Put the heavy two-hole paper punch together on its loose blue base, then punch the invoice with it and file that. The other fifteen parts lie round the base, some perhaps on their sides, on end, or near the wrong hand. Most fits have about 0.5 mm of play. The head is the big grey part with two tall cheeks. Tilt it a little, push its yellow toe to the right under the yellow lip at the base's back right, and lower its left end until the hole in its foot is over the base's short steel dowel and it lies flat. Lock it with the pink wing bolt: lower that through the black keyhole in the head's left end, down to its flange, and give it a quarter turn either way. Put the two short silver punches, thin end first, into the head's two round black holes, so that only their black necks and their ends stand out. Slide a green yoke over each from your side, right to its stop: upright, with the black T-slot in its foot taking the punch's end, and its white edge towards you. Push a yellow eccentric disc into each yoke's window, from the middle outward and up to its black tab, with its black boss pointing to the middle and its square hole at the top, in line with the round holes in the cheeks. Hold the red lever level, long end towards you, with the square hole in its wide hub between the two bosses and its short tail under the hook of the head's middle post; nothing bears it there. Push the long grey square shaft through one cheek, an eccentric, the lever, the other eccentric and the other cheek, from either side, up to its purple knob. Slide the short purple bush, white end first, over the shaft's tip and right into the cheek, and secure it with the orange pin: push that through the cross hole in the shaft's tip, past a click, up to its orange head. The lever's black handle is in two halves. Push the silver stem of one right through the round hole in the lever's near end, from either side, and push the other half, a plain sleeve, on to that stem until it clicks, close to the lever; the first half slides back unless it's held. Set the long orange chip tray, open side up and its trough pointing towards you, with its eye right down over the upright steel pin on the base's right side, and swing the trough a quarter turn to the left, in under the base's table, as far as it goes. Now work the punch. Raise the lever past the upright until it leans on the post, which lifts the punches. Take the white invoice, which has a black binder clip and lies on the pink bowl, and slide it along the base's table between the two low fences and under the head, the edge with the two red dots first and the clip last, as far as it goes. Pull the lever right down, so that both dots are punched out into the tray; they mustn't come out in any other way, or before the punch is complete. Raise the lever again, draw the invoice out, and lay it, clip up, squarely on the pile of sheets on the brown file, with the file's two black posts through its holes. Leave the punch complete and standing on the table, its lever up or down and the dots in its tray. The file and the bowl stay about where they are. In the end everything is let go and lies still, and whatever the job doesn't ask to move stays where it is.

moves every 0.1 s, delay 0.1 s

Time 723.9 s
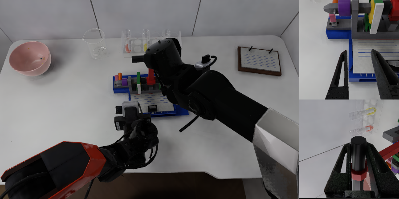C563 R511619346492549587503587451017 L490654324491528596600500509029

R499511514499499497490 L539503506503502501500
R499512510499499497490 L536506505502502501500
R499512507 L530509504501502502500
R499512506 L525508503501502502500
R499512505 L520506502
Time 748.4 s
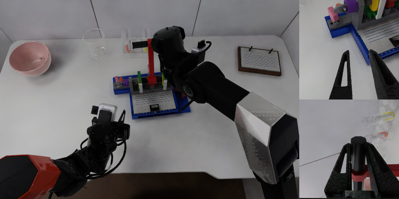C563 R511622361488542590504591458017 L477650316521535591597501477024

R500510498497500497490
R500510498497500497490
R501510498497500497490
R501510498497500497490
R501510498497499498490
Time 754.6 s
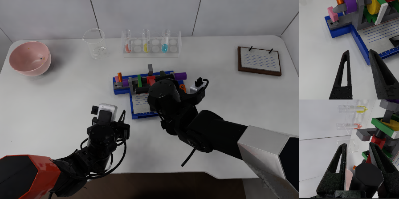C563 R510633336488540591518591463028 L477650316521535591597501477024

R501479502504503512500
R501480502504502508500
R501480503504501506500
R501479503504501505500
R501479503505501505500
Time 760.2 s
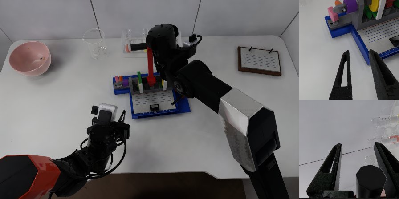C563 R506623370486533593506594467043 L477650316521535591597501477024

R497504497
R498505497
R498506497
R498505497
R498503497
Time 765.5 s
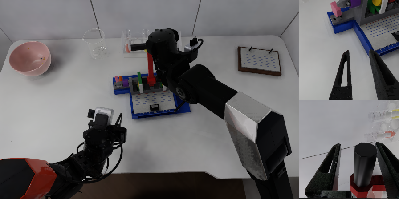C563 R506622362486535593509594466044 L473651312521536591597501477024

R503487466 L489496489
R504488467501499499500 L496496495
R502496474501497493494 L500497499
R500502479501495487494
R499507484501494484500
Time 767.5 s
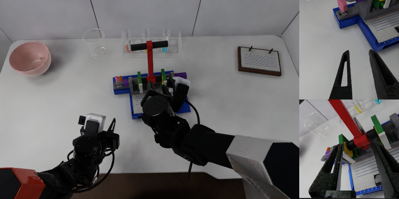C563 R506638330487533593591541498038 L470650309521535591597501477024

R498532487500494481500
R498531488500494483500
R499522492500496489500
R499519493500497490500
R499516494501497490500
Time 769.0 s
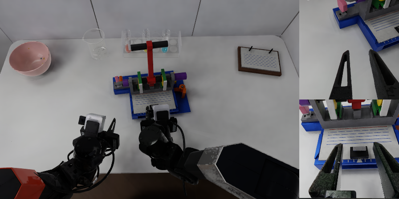C563 R505656322488533594599501513038 L470650309521535591597501477024

R500503500
R501503500
R501503500
R501503500
R500502500
hold
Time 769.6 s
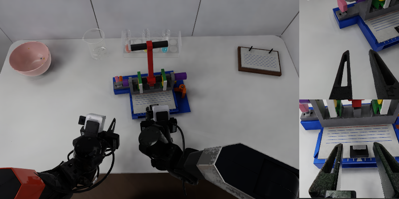C563 R505657322488533593599500513038 L470650309521535591597501477024

hold
hold
R500503504
R500506507
R501510509
R501509510
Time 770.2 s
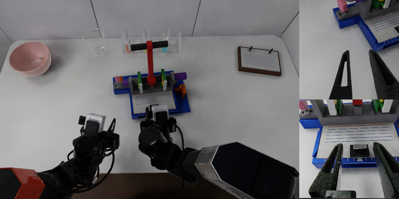C563 R504660323488534593599499513038 L470650309521535591597501477024

R501508509499501500500
R500506507
R500504506
R500505506
R500505506
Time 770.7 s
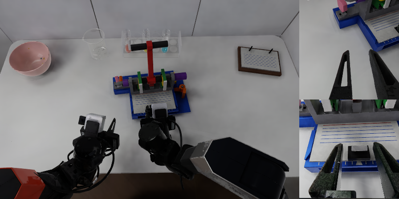C563 R504663326488535593599499513038 L470650309521535591597501477024

R500504506
R500503505
R500501503500500500471
R500500502500500500471
R500499502500500500483
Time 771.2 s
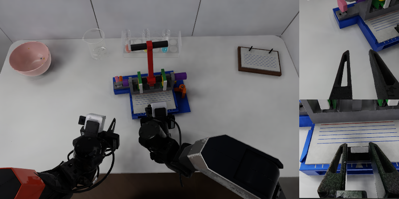C563 R505664327489535593599499513019 L470650309521535591597501477024

R500499501500500501491
R500499501500500501491
R500499501500500501491
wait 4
R500499499
R500499497
R500499494
R500499491
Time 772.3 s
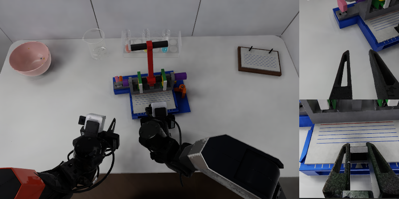C563 R505664327488535593599499513019 L470650309521535591597501477024

R501500492
R500500491
R500500490
R500500491
R500499491
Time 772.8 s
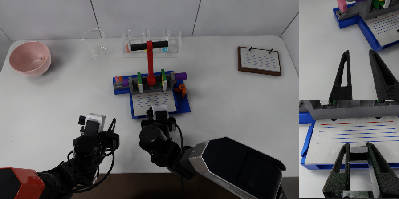C563 R505664324488535593599499513019 L470650309521535591597501477024

R500499490
R500499491
R500499491
R500500491
R500500491
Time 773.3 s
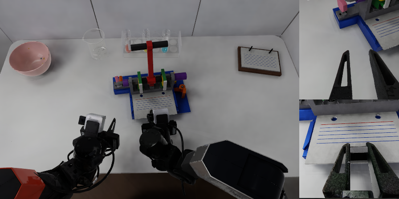C563 R505664321488535593599499513019 L470650309521535591597501477024

R500499493
R500499493
R500499495
R500499496
R500499497
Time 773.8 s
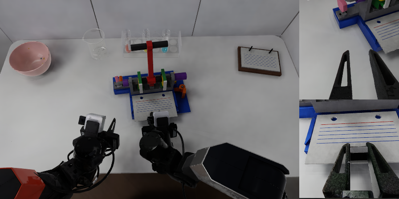C563 R506664320488535593599499513019 L470650309521535591597501477024

R500499497
R500499497
R500499497
R499499498
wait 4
R501497495
R501494490
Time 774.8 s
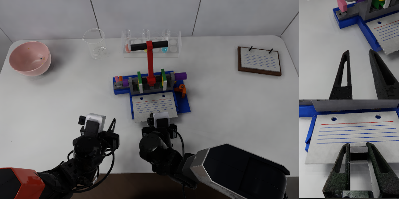C563 R506664319489535593599499512019 L470650309521535591597501477024

R508484483
R516477479500501500490
R531471483500503500490
R540470488500503500490
R543477496501503500490
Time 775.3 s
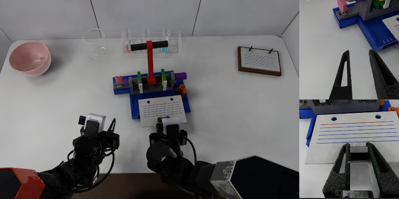C563 R516654311491535593599499510019 L470650309521535591597501477024

R541483502501504501490
R538489504500504500490
R538493507500503499490
R539493509500503500490
R540496510500504500490
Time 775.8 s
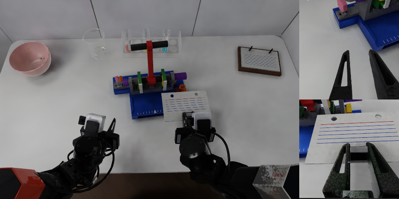C563 R534648314495535594600500506019 L470650309521535591597501477024

R539496512500504500490
R539498513500504500490
R539498514501505499490
R540498514501505499490
R540499514500504500490
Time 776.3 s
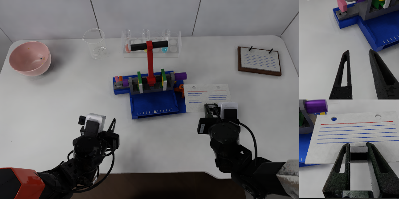C563 R551647320499534594600500501019 L470650309521535591597501477024

R540499513500504500490
R540499514500505499490
R539500514500505499490
R539500514500504500490
R539501515500504500490
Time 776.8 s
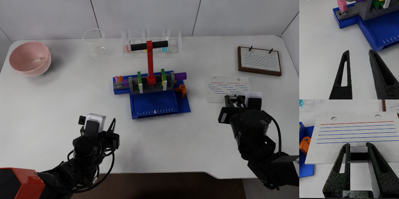C563 R568646327503534594600501496019 L470650309521535591597501477024

R540502516500505499490
R539503516500505499490
R538502518500504500490
R537504519500504500490
R537505519500504499490
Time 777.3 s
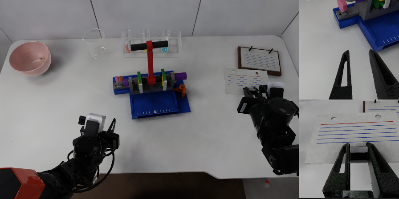C563 R584647335509534594600501491019 L470650309521535591597501477024

R535509521500504499490
R534510523500504499490
R532512523500503499490
R529512523500503500490
R525513521
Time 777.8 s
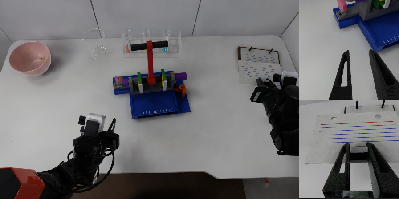C563 R598651346513534593599500486019 L470650309521535591597501477024

R520512519
R517510515500502499490
R514507512
R510506510
R509506509
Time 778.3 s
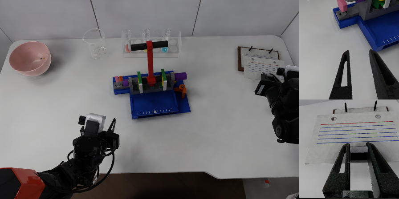C563 R605655353515534593599500484019 L470650309521535591597501477024

R508505508
R507505507
R507504506
R506505506
R506504505
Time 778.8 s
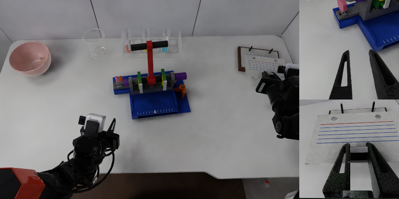C563 R607657356515534593599500483019 L470650309521535591597501477024

R504503503
R503501502
R502500502
R503501501
R502501501
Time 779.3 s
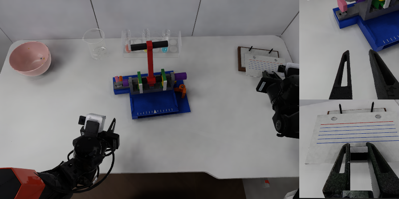C563 R607657356515533593599500484019 L470650309521535591597501477024

R502501501
hold
hold
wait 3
R502501506
R503502513
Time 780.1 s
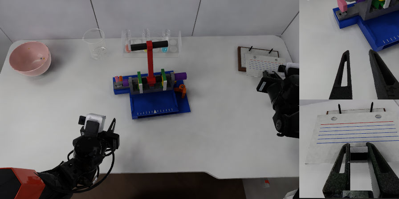C563 R608657357516533593599500484019 L470650309521535591597501477024

R505503521
R505502524500501500490
R505502522
R504501519
R503502515
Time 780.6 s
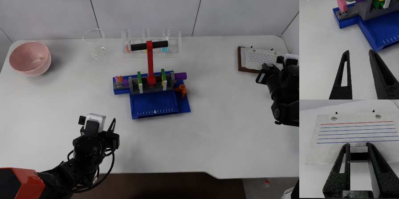C563 R610658367516534593599500483019 L470650309521535591597501477024

R501501512
R501501510
R501501509
R500501507
R500501507
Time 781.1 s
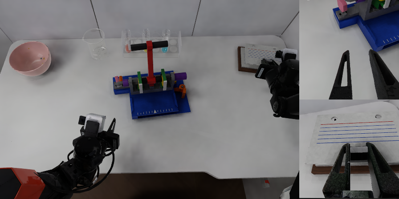C563 R611659372516533593599500483019 L470650309521535591597501477024

R500501507
R500501506
R499501503
hold
hold
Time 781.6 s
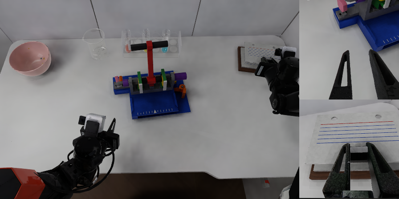C563 R612659374516534593599500483019 L470650309521535591597501477024

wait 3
R498502500
R498503500
R498506500
R499508500
R500509500
R500509499
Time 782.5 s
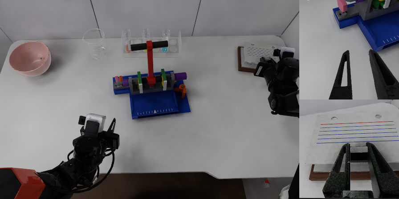C563 R611661374516533593599499483019 L470650309521535591597501477024

R500509499
R500509499
R500510499
R499509499
R499509499
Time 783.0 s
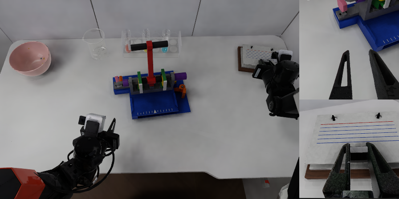C563 R611664374517533593598499483019 L470650309521535591597501477024

R499509499
R500509499
R500509499
R500507499
R500506499
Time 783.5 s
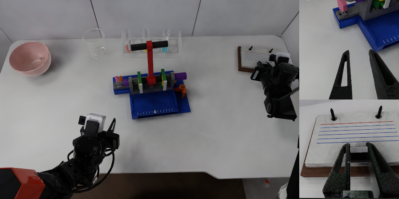C563 R611667375516532593599499483019 L470650309521535591597501477024

R499505498
R499505498
R499505498
R500505498
R499505498
R500505498
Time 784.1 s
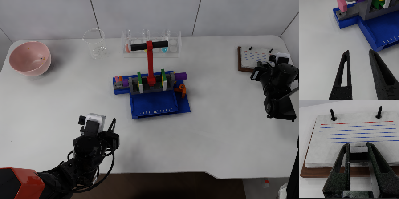C563 R611667375517532593598500483019 L470650309521535591597501477024

R499504499
R500504499
R500504499
R500504499
R500504499
R500500500500500500490
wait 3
R500500500500500500514
R500500500500500500514
R500499500501500500511
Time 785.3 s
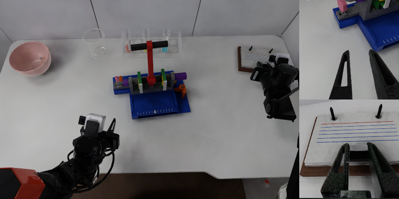C563 R611668374516533593599500483031 L470650309521535591597501477024

R501497501
R501497501
R501497501
R501497501
R501497501
R500497501
R500498501
R500498500
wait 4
R500495497
R500492494
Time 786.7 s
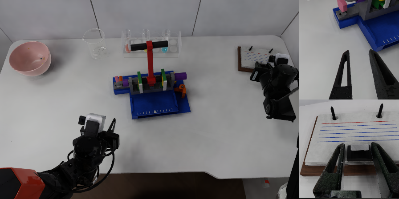C563 R611668374516532593599500483033 L470650309521535591597501477024

R498486489
R497482486
R497477484
R497474483
R497466482
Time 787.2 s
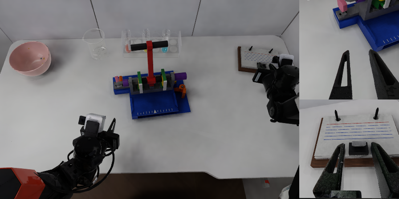C563 R610660368516533593598500483033 L470650309521535591597501477024

R497461482
R497465485
R498472488
R499486493
R500496497
